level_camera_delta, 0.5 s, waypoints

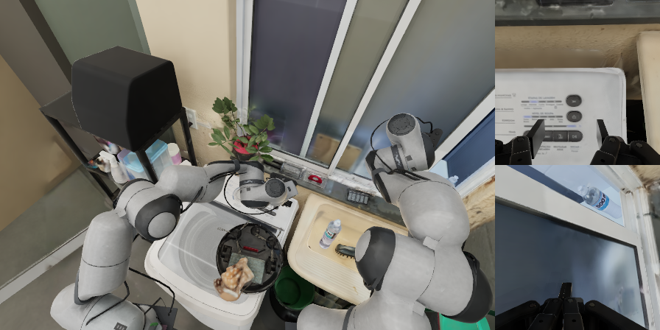R 672 680 665, 61 68 40, -36 69 -63, 0. L 178 1005 592, 18 91 38, 90 1 -43, 61. Camera 1315, 3 78 63, 100 -3 0

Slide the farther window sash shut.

R557489514507495497501 L501501501500499499499
